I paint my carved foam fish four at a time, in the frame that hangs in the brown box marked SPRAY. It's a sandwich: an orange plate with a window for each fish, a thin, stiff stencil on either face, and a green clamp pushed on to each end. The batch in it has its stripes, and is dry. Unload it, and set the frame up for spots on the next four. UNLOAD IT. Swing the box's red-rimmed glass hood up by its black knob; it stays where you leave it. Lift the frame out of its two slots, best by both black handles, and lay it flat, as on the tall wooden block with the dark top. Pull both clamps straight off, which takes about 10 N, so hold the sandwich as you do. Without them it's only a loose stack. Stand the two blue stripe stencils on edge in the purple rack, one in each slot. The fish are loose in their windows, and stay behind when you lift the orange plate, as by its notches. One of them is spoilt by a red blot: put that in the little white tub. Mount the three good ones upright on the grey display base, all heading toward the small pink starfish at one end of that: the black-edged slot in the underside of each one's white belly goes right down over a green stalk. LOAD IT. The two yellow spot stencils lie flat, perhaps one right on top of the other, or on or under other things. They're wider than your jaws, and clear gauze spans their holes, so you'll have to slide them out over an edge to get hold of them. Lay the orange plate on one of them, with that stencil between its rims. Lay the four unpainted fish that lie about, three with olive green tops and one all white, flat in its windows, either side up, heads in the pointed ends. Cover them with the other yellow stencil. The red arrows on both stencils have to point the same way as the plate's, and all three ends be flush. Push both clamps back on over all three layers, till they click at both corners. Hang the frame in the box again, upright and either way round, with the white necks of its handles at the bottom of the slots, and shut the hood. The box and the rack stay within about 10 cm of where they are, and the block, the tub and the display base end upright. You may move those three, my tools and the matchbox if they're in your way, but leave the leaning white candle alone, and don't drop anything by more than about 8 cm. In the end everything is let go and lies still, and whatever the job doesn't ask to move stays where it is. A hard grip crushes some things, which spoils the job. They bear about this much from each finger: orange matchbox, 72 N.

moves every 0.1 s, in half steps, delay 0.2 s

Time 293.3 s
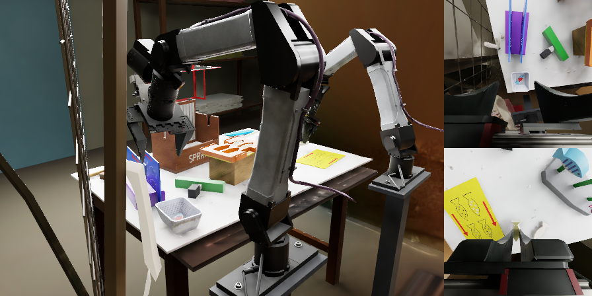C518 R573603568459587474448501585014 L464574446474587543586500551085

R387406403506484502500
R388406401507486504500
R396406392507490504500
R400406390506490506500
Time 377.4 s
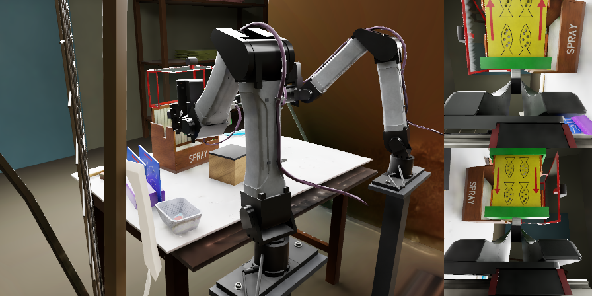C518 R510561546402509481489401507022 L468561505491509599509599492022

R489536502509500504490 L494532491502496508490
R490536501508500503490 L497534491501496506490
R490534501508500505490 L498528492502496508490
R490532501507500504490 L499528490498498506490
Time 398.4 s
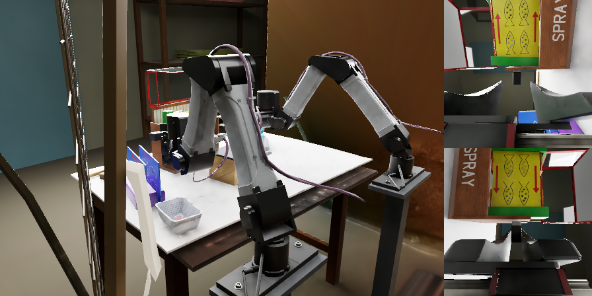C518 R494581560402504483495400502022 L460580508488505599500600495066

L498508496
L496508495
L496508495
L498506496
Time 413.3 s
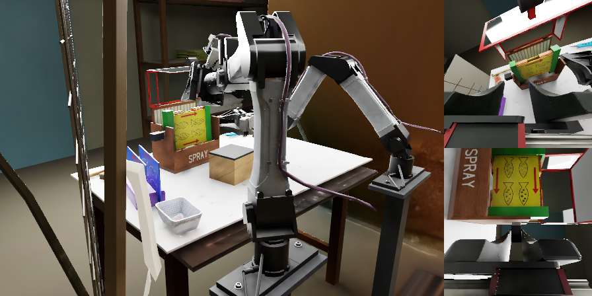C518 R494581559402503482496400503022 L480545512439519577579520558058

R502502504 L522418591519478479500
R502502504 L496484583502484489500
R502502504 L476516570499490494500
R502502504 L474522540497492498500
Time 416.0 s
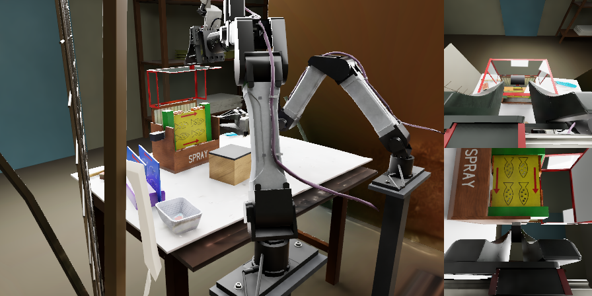C518 R494581559402503482496400503022 L478527533429516569569500572058

R502502504 L493506515
R502502504 L498506511
R502502504 L503504507
R502502504 L504500505
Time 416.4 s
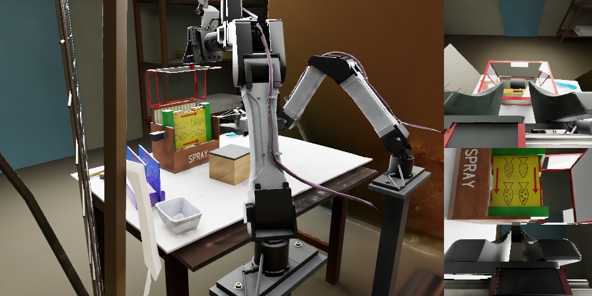C518 R494581559402503482496400503022 L476527534429516568569500572058

R502502504 L504500505
R502502504 L504500505
R502502504 L502502504
R502502504 L503502502
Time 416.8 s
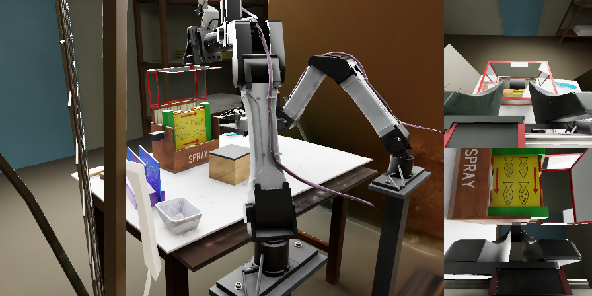C518 R494581559402503482496400503022 L476527534429516569570500572058

R502502504
R502502504
R502502504
R502502504 L500500500498500499470
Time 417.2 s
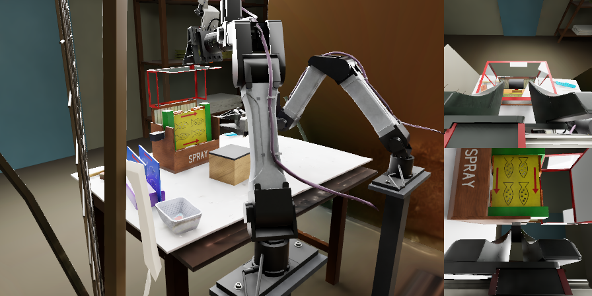C518 R494581559402503482496400503022 L477527535430516570571500571058

R502502504 L500500500500500500470
R503512502498502496490 L507502497501500498484
R503522499494502494490 L514506490
R507544497490500489490 L524520482498500496500
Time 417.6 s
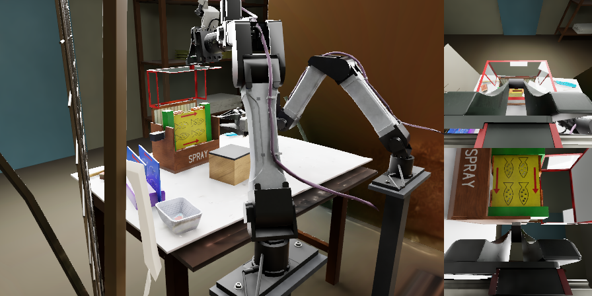C518 R494581559402503482496400503022 L477527535430517570571500571032

R509564494486500484490 L533534471495500492500
R509572494486500481490 L539554461490498489506
R510580492484500480490 L545568456489498488500
R510578492486502481490 L545578456487498487500
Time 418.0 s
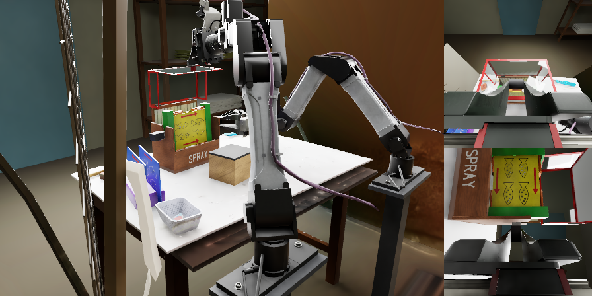C518 R495582559402503481496400503022 L478529533431518570571500570032

R510578492486500481490 L542586458487498487500
R510580492484500480490 L537594465485498486500
R510578492486500481490 L535600468486498484500
R510578492486500481490 L529608474486498484500
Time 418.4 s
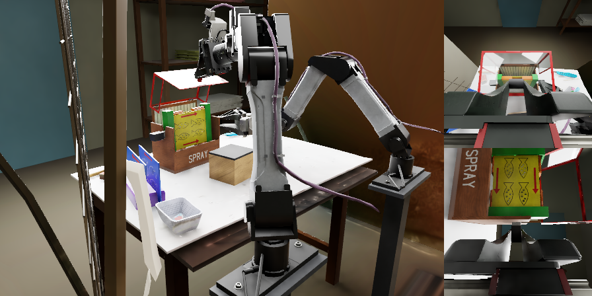C518 R495582559402503481496400503022 L485539527432525569571500570032

R510578492486500481490 L526620479485498483500
R510578492484500480490 L517624485484498485500
R510578492486500481490 L511628490484498485500
R510578492486500481490 L504632498485500483500
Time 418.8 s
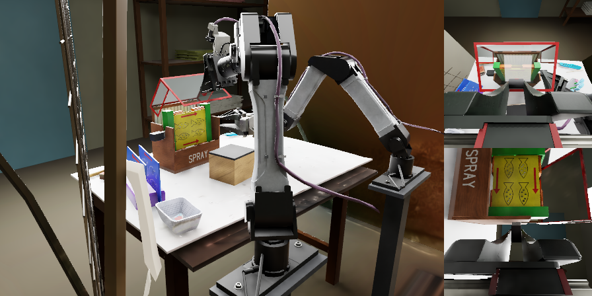C518 R495582559402503481496400503022 L488550523433533567571500571032

R510578492486500481490 L498634503483500482500
R510578492486500481490 L491638511483500482500
R510578492484500480490 L484634518485502483500
R510580492484500480490 L478622524488502482500
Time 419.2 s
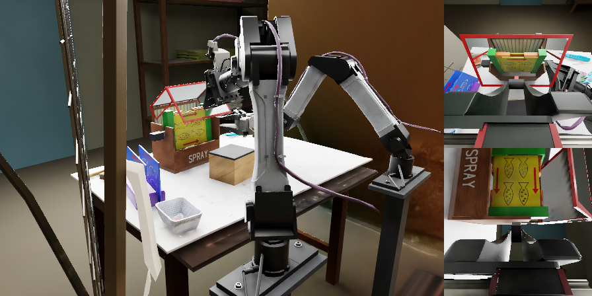C518 R494582559402503482496400503022 L489564522435541563570501571032

R510578492484500480490 L475598527491502485500
R510578492484500480490 L475568527495502490500
R510578492486500481490 L478550526497500491500
R510578492486500481490 L481538521498500492500
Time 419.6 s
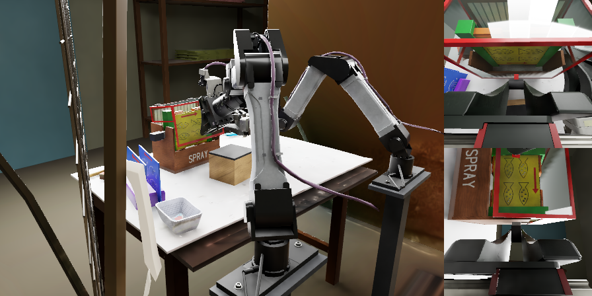C518 R495582559402503482496400503022 L486581525439551560571501571033

R510578492484500480490 L485526519499500494500
R500500500500500500490 L500500500500500500500
L500500500
hold
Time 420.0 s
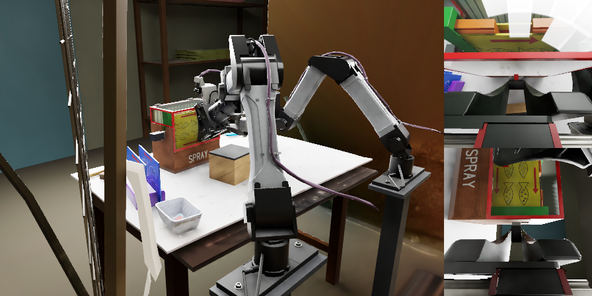C518 R495582559402503482496400503022 L484586527440554559571501571032

R500504500
R500504500498500499540 L498502499500500500525
R500504500498500499540 L500502500500500500525
R500504507498504499535 L498500499500500500515
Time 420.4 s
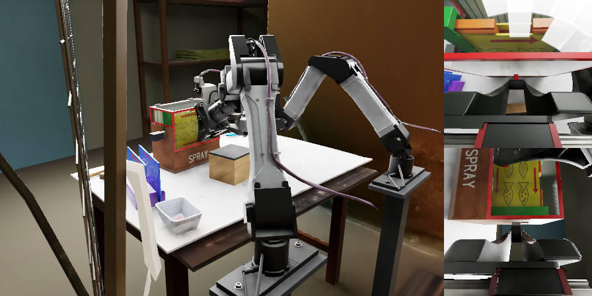C518 R495582558402503480496400503028 L484586527440554559571501571037

R500504522498512499508
R501504524498512499500
R500504522498512499500
R501504520498510499500
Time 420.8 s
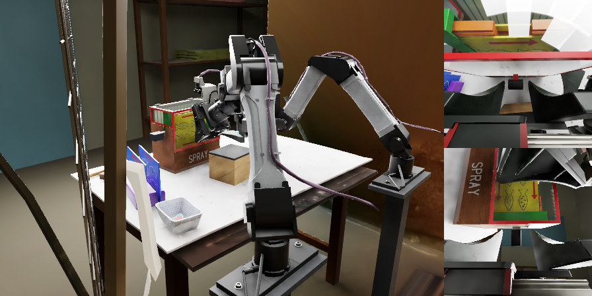C518 R494582556403503476496400503068 L484586527441554559571501570056

R501504517498508499500
R501504510
R501502506
R501502503
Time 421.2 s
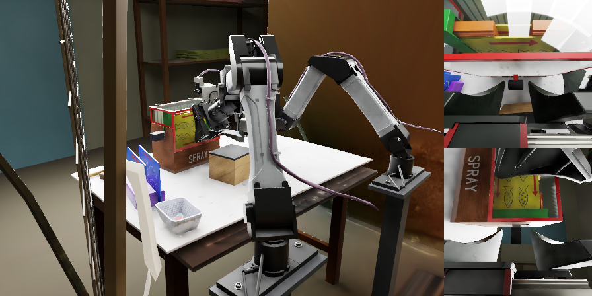C518 R494582557402503480496400504068 L484586527441554559571501570056

hold
L507496497
L512492493
R503502495 L519486486
R507502493 L525480480
R511502490 L532470468
R511496490 L540454464
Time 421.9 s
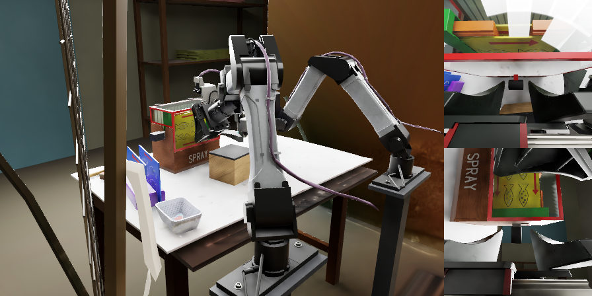C518 R495583557402504481495400504068 L484587527441555559571502570056

R514486490 L518442447497506501500
R516480489 L488442430489512498500
R519474486504500505500 L466448397475524494500
R519464486506500506500 L449454372466532490500
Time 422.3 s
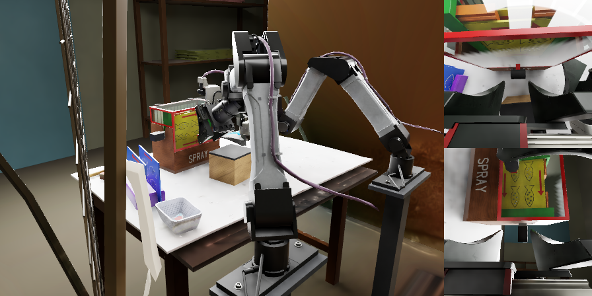C518 R497587556402506480493400506068 L487585519443559557573505568056

R520460487506500506500 L459456357467542486500
R520460487506500506500 L480458358470550483500
R519460486506500509500 L507462357475556479500
R519460486506500509500 L521466357479558474500
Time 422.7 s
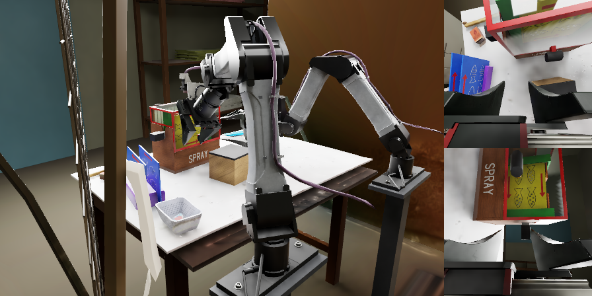C518 R500587554402507481492401507068 L476580495454575548581513557056

R515460488506500509500 L535470372486554474500
R514458490506500506500 L542472391495550475500
R511458490505500508500 L544478424500542481500
R511458490506500509500 L541484443504534483500
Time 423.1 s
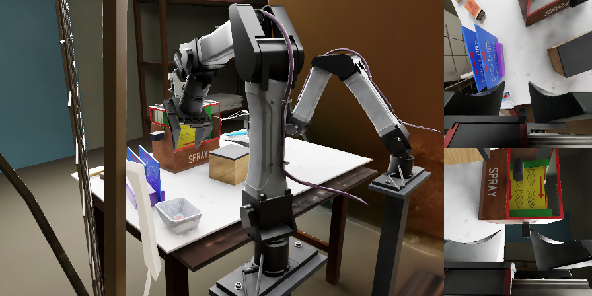C518 R503587552402507481492401506068 L476576473473585545592508539056

R507462493506500509500 L533490471505524489500
R504464493506500506500 L527494484504516493500
R500460496506498506500 L522494492503510495500
R500460496506498506500 L518492490502506497500
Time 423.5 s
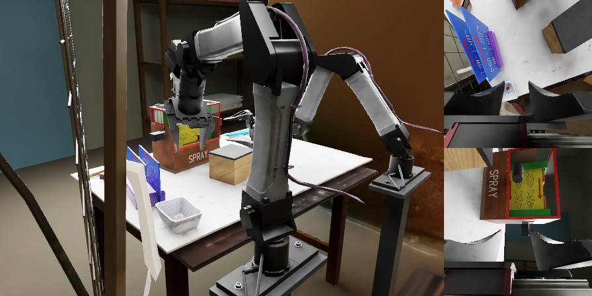C518 R505587551402506481492401506068 L479575465486587547597501525056

R500462496505498508500 L515492491
R500462496506498509500 L515492491
R500470496506498506500 L512492493
R499482497 L508496495
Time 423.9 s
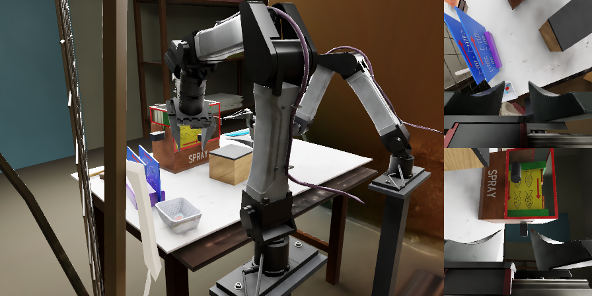C518 R505585551402506481493400506068 L480575464488587548597501524056

R499492497 L506500499
hold
hold
hold
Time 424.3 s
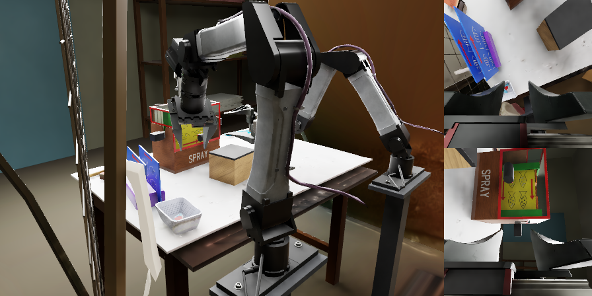C518 R505582552402504481495400504068 L481574464489586549597500523056

hold
R501500498493504496500
R504500498487506491500
R509496497474514481500
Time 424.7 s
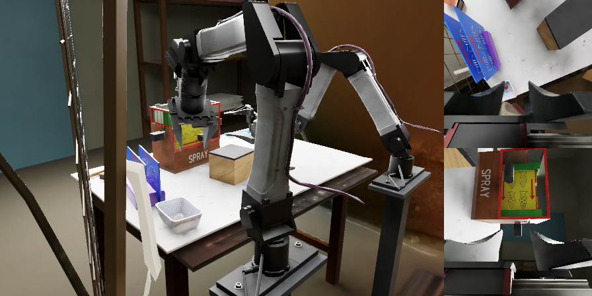C518 R505582551402505481494400504068 L482574464489587549597500523056

R516494498464522474500
R527490498451532469500
R538492501443538466500
R546496499438544463500
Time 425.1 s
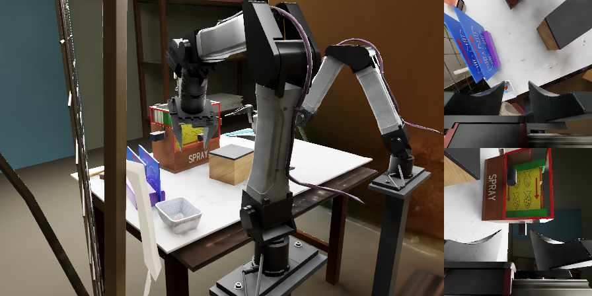C518 R508583549403518486479405521068 L482574464489587549597500523056

R552500498437548462500
R559500490436552463500
R561496490437554464500
R566486486439558465500
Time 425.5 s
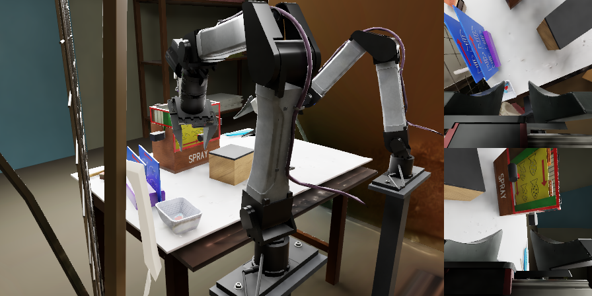C518 R518584545409542497464425556068 L482574464489587549597500523056

R566474486442560468500
R567456484446564472500
R567450484449566472500
R565448485451570473500
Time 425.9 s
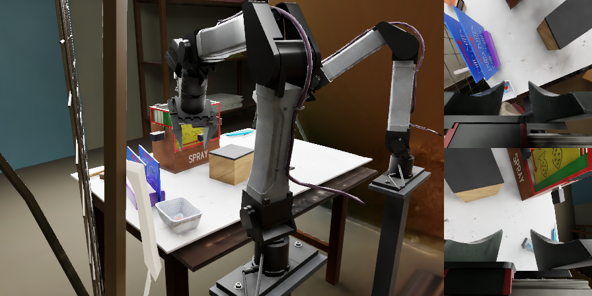C518 R534585539425566503466458585068 L482574464489587549597500523056

R559446486452572474500
R548448493459568478500
R534448498466564483500
R518456505476552489500
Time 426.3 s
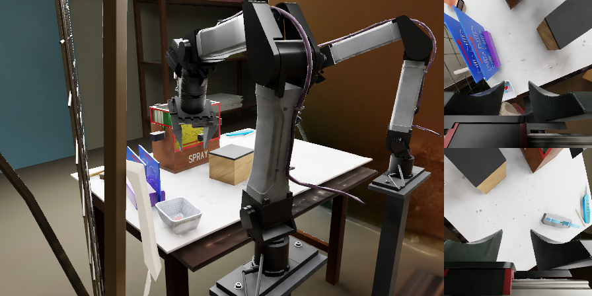C518 R549580534444583505490488599068 L482574464489587549597500523056

R509464508483544494500
R498478511489530498500
R491486511496518500500
R487490513499512502500
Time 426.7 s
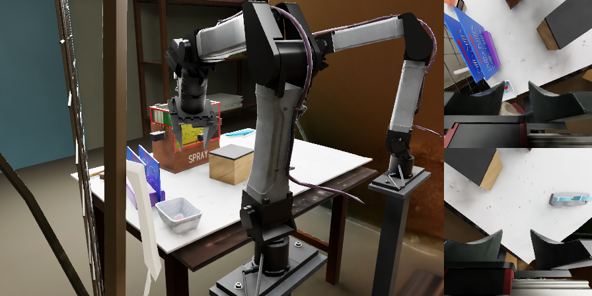C518 R554575532451587506510499599068 L482574464489587549597500523056

R487494513499508502500
R487494513501508503500
R487494513501506503500
R488496511
